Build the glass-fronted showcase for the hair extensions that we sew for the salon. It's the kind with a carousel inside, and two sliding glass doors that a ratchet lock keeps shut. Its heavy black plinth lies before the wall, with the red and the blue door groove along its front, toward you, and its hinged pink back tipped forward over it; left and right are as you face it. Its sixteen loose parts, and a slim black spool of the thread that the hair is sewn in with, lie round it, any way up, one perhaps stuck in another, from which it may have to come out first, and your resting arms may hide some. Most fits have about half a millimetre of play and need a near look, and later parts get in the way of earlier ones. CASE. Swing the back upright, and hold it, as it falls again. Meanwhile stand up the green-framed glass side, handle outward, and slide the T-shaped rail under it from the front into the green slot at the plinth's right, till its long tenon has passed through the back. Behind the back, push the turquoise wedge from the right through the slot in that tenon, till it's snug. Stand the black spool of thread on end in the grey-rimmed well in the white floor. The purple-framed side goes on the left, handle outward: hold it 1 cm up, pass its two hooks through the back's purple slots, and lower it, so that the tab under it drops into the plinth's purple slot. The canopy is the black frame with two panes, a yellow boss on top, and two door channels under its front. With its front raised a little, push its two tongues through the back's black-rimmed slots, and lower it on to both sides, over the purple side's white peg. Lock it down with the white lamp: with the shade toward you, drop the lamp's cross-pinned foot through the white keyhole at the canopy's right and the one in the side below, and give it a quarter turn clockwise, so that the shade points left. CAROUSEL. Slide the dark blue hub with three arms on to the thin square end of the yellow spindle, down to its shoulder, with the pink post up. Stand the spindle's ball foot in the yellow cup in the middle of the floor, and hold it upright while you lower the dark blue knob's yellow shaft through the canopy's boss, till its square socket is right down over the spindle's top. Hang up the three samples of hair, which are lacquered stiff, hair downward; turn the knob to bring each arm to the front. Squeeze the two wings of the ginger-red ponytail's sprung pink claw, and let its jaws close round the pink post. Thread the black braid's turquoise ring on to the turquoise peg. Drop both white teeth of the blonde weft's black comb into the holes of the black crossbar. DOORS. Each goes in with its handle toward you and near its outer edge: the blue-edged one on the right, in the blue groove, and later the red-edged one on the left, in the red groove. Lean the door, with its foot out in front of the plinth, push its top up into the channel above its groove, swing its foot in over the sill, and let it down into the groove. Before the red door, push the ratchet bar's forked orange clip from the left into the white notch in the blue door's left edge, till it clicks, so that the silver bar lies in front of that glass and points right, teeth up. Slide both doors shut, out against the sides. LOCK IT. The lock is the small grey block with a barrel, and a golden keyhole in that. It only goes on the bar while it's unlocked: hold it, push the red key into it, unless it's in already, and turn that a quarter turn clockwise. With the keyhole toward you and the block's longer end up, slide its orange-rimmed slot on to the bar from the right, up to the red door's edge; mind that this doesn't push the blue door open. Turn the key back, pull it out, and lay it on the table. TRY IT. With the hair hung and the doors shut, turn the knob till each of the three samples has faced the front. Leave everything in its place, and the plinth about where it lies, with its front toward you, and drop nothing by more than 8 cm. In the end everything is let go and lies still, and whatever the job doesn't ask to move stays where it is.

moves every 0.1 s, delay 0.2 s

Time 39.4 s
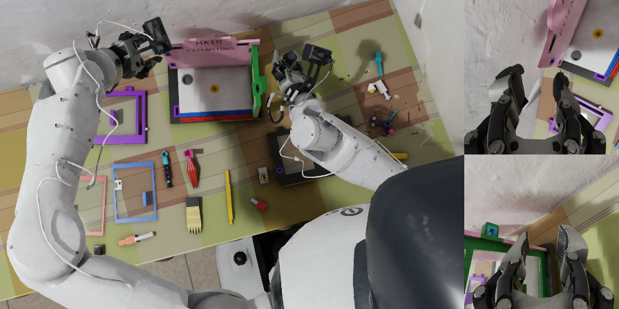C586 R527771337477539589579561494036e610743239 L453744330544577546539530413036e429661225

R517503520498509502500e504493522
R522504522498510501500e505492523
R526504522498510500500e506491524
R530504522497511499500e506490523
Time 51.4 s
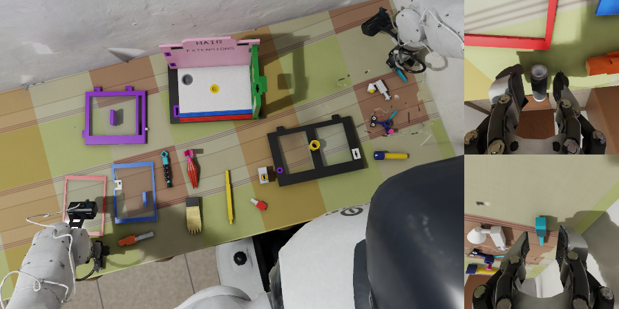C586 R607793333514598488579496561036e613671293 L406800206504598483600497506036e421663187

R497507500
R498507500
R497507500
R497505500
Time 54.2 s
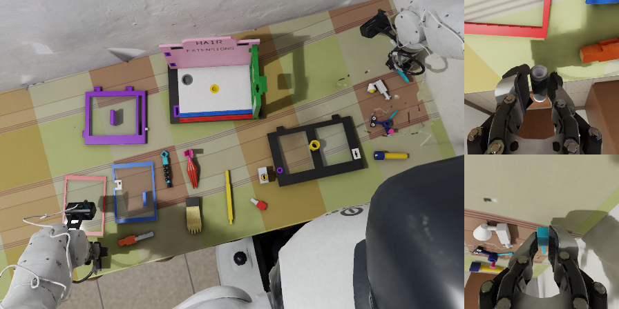C586 R604787332512599490577497563013e614663292 L407790208504599483600497506021e422653192

R463463505512487511490 L524476540503501500490
R457464504513486512490 L527478546503501500490
R455465504513487512490 L527478547504501499490
R455469506516491513490 L527478547505501499490e505488512
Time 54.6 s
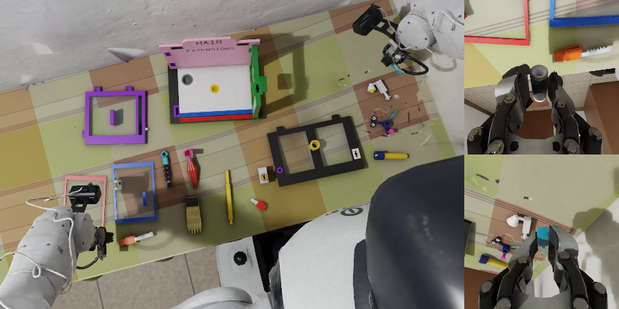C586 R591775333498600506567497574013e615649289 L415782221504599486600497505021e424645196

R454473508518494514490 L527479547505501500490e505490514
R457481506518498513490 L527481546505502499490
R461486507518502513490 L527483546507502498490
R462492506518505514490 L525486547510502499490
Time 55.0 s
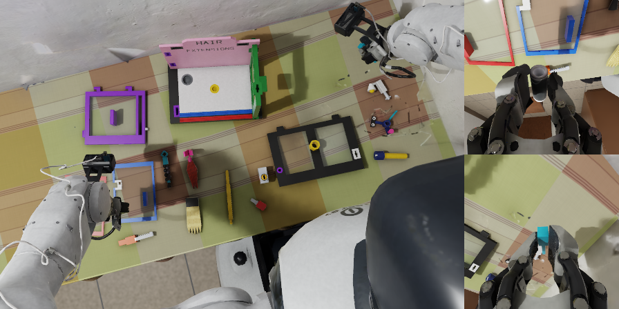C586 R571764337478592532562488578013e616642286 L427773241505600494600495504021e426641200

R462496507519508514490 L526489547512503499490
R462503505519510515490 L526492547515503498490
R461505505520512517490 L525494548516503497490
R465508502516514520490 L524498548519503497490
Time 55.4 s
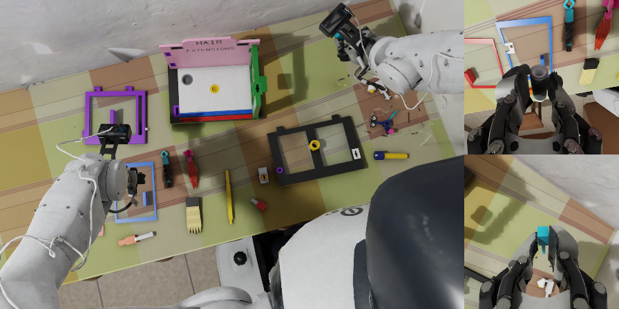C586 R555760343466571562574479564013e615649288 L437768261507599512600493499021e426642202

R467509500513514523490 L523500549521504497490e493521499
R474508499509515525490 L524504546523504496490e492526501
R478508495505514526490 L523505548525503495490
R484506496502512525490 L521510547526504496490
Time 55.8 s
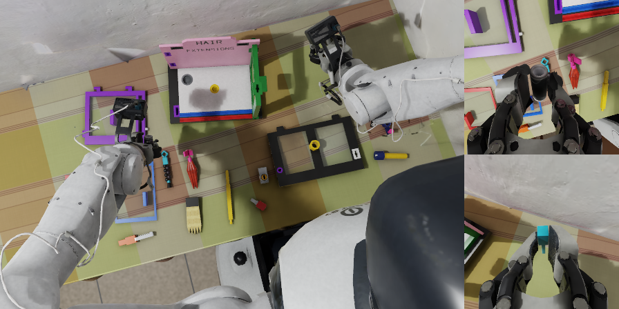C586 R541760345463542583590494543013e615670293 L448766284513590542599490490021e424649205

R488506495500510523490 L520512548528505496490
R492504495499509523490 L520515545528505496490e503540532
R492504494498509524490 L520516545528505496490e507548535
R494503493497509525490 L520517546528505496490
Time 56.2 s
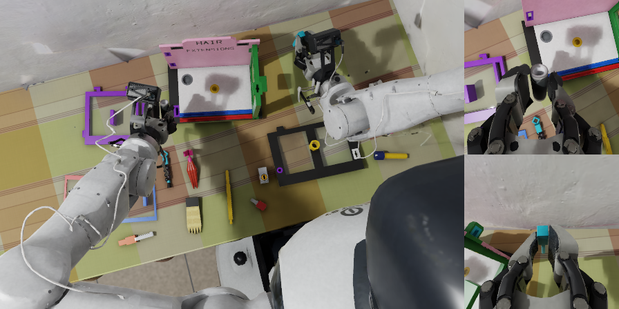C586 R535761343464526590592527529013e615689291 L457767307523562575597490478021e425662215

R494502490496508527490 L520518546528505496490
R495502489495507529490 L514523532518503497490
R496502489494507529490 L507527518508501499490
R497502489494507529490e504532484 L501525511
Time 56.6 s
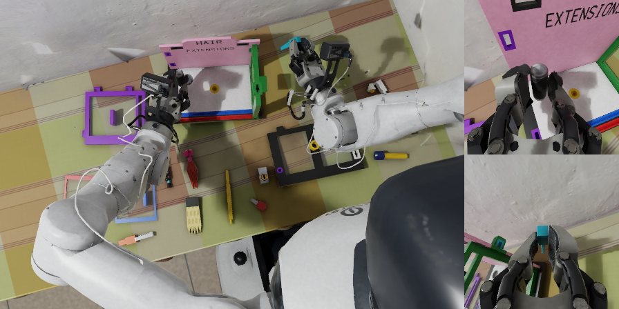C586 R533761339466515593575564517013e615701287 L466771326532528591595493469021e432681228

R496501488495507530490e504533482 L500525507
R499504489493507530490 L499515503e505515499
R497503488493506530490 L499505501e500506496
R496501491495506528490 L497500500
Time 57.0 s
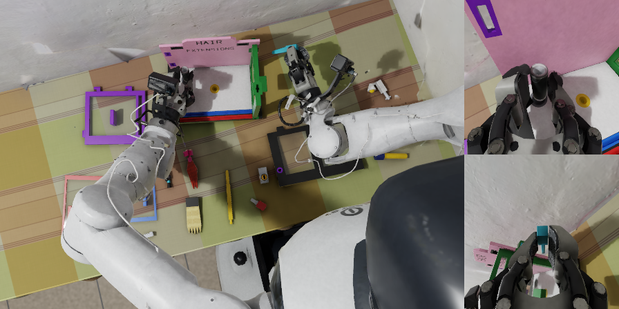C586 R532761335470508595540592504013e615713281 L467779329533525591595494468021e437691232

R495501492495506526490e498527478 L497501500
R494501504496502517490e503521482 L497501500
R495504514497499509490 L498501500
R496500520500493503490
